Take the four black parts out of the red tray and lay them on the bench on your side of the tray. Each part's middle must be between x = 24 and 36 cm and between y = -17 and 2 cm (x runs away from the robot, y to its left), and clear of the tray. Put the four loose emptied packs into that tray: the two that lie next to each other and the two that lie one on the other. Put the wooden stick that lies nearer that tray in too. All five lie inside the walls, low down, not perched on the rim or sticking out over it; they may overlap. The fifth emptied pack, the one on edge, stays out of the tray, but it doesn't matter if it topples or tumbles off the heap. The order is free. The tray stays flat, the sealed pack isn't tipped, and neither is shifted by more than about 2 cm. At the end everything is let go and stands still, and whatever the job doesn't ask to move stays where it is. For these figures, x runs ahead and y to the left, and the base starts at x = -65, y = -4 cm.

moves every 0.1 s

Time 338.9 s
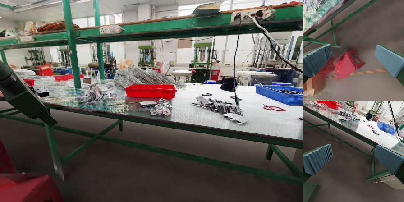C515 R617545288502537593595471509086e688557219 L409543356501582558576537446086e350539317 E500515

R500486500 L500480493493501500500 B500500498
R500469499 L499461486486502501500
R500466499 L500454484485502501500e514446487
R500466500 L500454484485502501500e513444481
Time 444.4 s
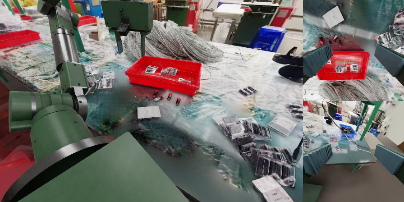C541 R616519182572537559569471434086e599538080 L484549377500600500406500533085e414514394 E549541

hold
hold
hold
hold
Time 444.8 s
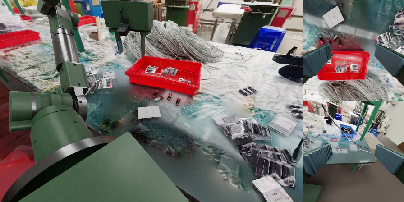C541 R616519182572537559569471434086e599538080 L484549377500600500406500533085e414514394 E549541

done
